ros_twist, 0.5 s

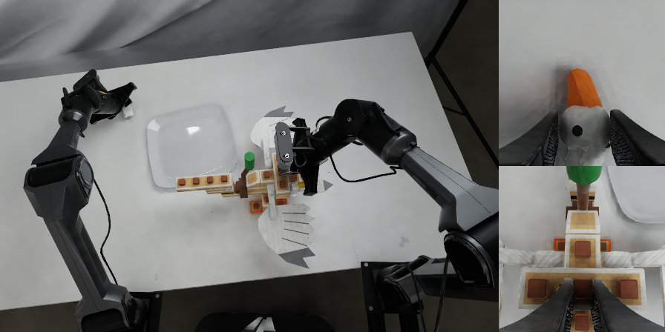R 255 -84 175, 2 52 -85, 100 -3 0, 13. L 587 346 27, 53 -8 -84, 40 -86 32, 35. Camera -20 -13 840, 40 1 -92, -11 -99 -6

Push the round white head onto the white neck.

right_twist: {linear: {x: 0.000, y: 0.000, z: 0.000}, angular: {x: 0.00, y: 0.00, z: 0.00}}
right_gripper: {position: 0.000}
left_twist: {linear: {x: -0.111, y: -0.017, z: 0.000}, angular: {x: -0.02, y: 0.01, z: -0.14}}
left_gripper: {position: 0.000}
